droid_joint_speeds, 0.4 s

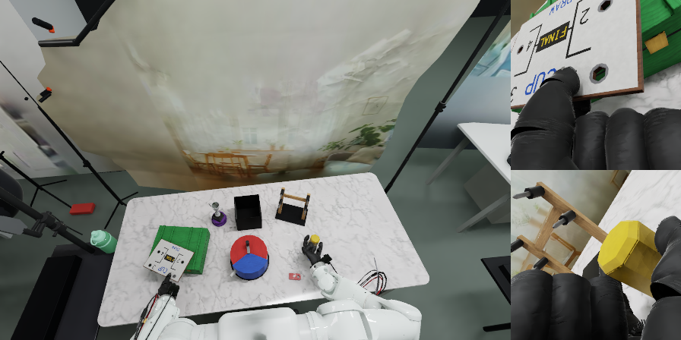R joints -91 -31 36 -96 -158 14 27, 421 -329 78, 75 -58 -32, -61 -79 1, 54, tips -9 -105 205, -7 -173 204, -9 -122 125, 3 -126 100, 12 -120 79. L joints 146 -33 -98 -124 -104 -17 44, 320 408 109, 99 16 -2, -1 0 -100, 3, tips -9 138 211, -10 144 191, -22 124 120, -8 125 110, 5 126 101. Camera -46 -7 1296, 62 -4 -78, -10 -99 -3

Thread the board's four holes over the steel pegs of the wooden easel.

[0.05, 0.01, -0.07, 0.00, 0.02, 0.00, 0.03, 0.34, -0.009, 0.009, 0.002, -0.008, -0.010, 0.002, 0.000, 0.000, 0.000, 0.000, 0.000, 0.000, 0.000, 0.000, 0.000, 0.12, 0.00, -0.16, -0.10, -0.03, 0.03, 0.04, 1.00, 0.000, 0.000, 0.000, 0.000, 0.000, 0.000, 0.000, 0.000, 0.000, 0.000, 0.000, 0.000, 0.000, 0.000, 0.000]
